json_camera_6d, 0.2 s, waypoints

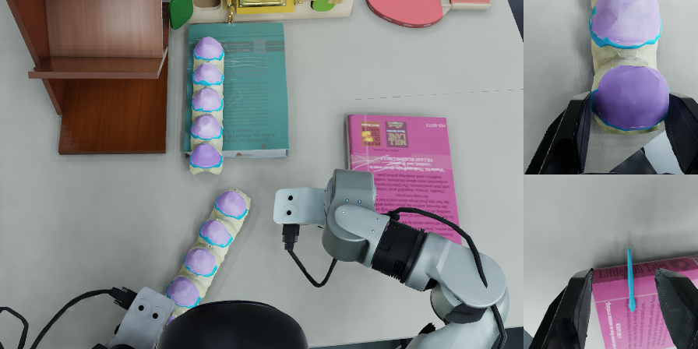R 110 78 847, 2 31 95, 10 -95 31, 43. L -131 209 804, 27 -16 95, 88 44 -18, 45. Camera 854, 5 -42 -91
{"right": {"position": [0.110, 0.078, 0.847], "rotation": [-0.995, -0.088, 0.048, 0.098, -0.946, 0.309], "gripper": 0.043}, "left": {"position": [-0.131, 0.209, 0.804], "rotation": [0.394, -0.882, -0.258, 0.879, 0.444, -0.176], "gripper": 0.045}}

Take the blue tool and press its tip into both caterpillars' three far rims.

{"right": {"position": [0.111, 0.069, 0.846], "rotation": [-0.994, -0.007, 0.110, 0.045, -0.937, 0.346], "gripper": 0.040}, "left": {"position": [-0.139, 0.212, 0.808], "rotation": [0.297, -0.920, -0.257, 0.937, 0.333, -0.106], "gripper": 0.039}}
